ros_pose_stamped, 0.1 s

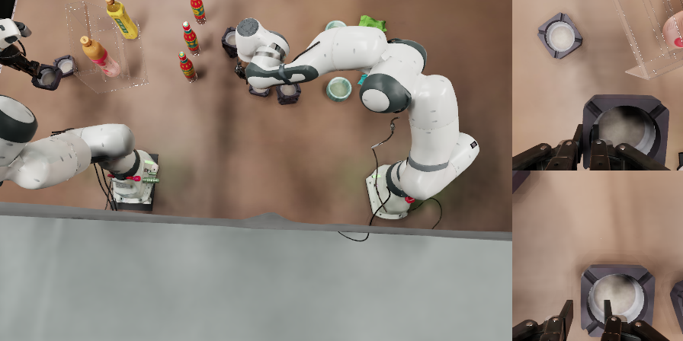R 384 64 47, -2 -2 -100, -17 -98 3, 36. L 270 827 237, -3 -1 -100, -14 -99 1, 12. Camera -202 12 1210, 18 1 -98, 6 -100 0
right_pose: {position: {x: 0.3845, y: 0.0638, z: 0.0471}, orientation: {x: 0.996, y: -0.087, z: -0.010, w: 0.013}}
right_gripper: {position: 0.0357}
left_pose: {position: {x: 0.2702, y: 0.8272, z: 0.2373}, orientation: {x: 0.997, y: -0.070, z: -0.014, w: 0.006}}
left_gripper: {position: 0.0116}

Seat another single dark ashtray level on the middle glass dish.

right_pose: {position: {x: 0.3879, y: 0.0668, z: 0.0285}, orientation: {x: 0.996, y: -0.091, z: -0.002, w: 0.001}}
right_gripper: {position: 0.0350}
left_pose: {position: {x: 0.2700, y: 0.8273, z: 0.2373}, orientation: {x: 0.997, y: -0.070, z: -0.013, w: 0.006}}
left_gripper: {position: 0.0002}
